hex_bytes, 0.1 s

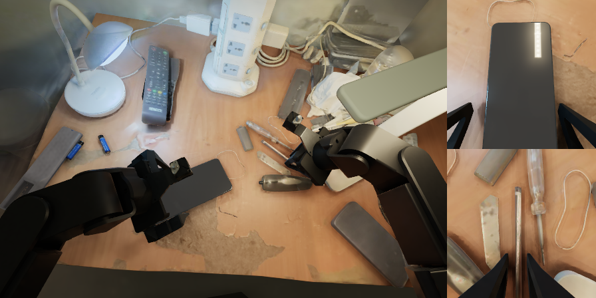R 220 466 183, -27 94 22, 61 -1 80, 21. L -37 461 102, 53 81 27, 44 2 -90, 98. Camera 480, 12 91 39, 99 -13 0

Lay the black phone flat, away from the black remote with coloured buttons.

800800800800800800C73800800800800800800025
